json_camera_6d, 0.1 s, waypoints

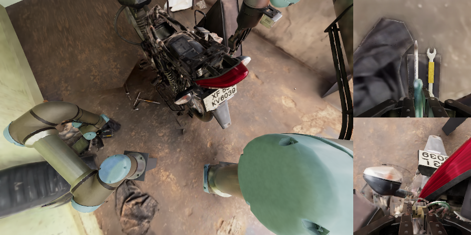R 254 -303 514, 5 33 94, -73 66 -19, 16. L -772 147 1196, 5 34 94, 12 93 -34, 15. Camera 1220, -5 -33 -94
{"right": {"position": [0.254, -0.303, 0.514], "rotation": [0.684, 0.677, -0.272, -0.728, 0.658, -0.193], "gripper": 0.016}, "left": {"position": [-0.772, 0.147, 1.196], "rotation": [0.992, -0.126, -0.008, 0.116, 0.933, -0.341], "gripper": 0.015}}

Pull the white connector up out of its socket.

{"right": {"position": [0.258, -0.309, 0.496], "rotation": [0.686, 0.675, -0.272, -0.726, 0.661, -0.189], "gripper": 0.000}, "left": {"position": [-0.780, 0.160, 1.233], "rotation": [0.992, -0.123, -0.008, 0.113, 0.934, -0.340], "gripper": 0.000}}
